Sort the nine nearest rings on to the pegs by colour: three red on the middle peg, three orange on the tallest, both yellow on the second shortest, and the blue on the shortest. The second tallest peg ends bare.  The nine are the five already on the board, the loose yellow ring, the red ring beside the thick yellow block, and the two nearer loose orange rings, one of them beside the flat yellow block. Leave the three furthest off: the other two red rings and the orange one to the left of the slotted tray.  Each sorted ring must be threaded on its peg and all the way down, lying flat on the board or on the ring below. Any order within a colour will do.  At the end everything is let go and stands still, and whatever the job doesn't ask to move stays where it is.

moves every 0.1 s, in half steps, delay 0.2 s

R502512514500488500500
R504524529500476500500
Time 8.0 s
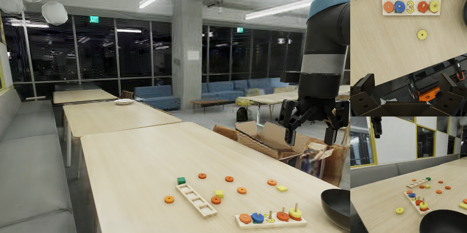C513 R579547375498600500600502507085

R509560569500440500500
R515594603501410498500
R523628644501380498500
R527650672501358498500
R529666671501346498500
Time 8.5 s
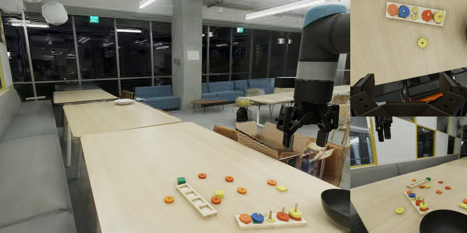C513 R579552382498600500596502528085

R529674662500340496500
R523668628500338496500
R520662598500338496500
R513632566499366497500
R510604540499394497500
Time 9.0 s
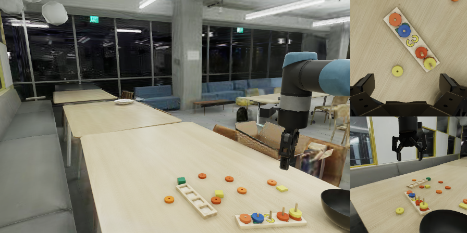C513 R582572404499600500557500582085

R507570523498426499500
R506548512498450499500
R505530504498470499500
R504522502500482500500
R503516499500492500500
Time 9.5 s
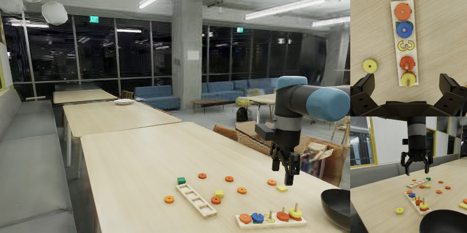C513 R584588413500600500499500600085

R504512497
R502508496
R502508496
R502506496
R502506496
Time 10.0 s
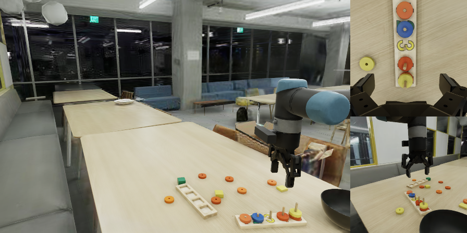C513 R584590413500600501494499600085

R502504496
hold
hold
hold
hold
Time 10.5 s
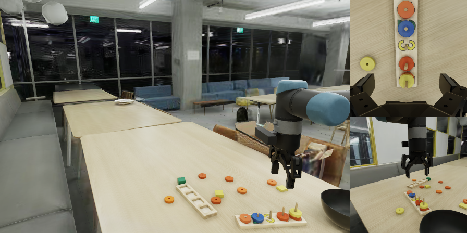C513 R584590413500600500494500600085

hold
R511508501500500500467
R521516499500500500467
R522544500500500500467
R522566500
R518590500500500500482
R513606500
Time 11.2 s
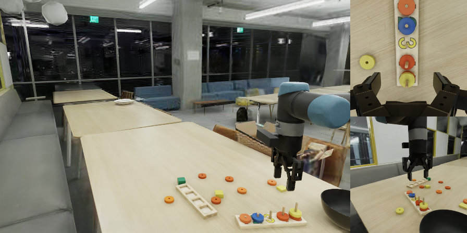C513 R586593413500600500494500600063

R507616499
R504620500
R503604499
R501588498
R500564500
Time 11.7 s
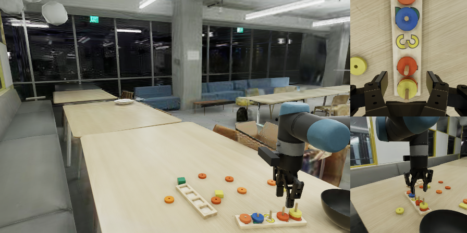C513 R588608413500600500494500600052

R500546500
R500532500
R500522500
R500514500
R500510500
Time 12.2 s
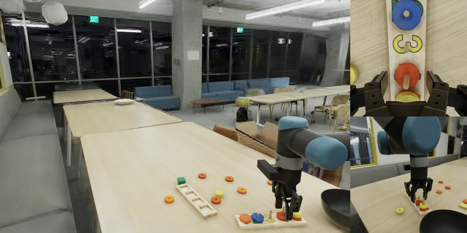C513 R588618413500600500494500600052

R500506500
R499504502
hold
hold
hold
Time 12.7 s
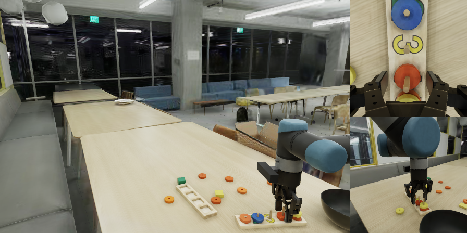C513 R588620413500600500494500600052

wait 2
R500498500500498500460
R500498500500498500460
R500498500500498500460
hold
R500498500500500500464
R500498500500500500467
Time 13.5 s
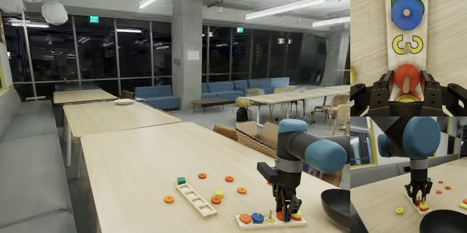C513 R588620413500600500493500600035

R500490500500500500467
R500482500500500500467
R500454500
R499432502
R499422502
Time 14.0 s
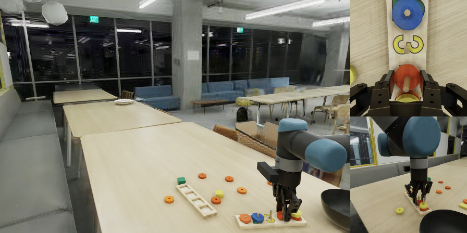C513 R588619413500600500493500600034

R499422502
R500436500
R500450500
R487468498
R472480498
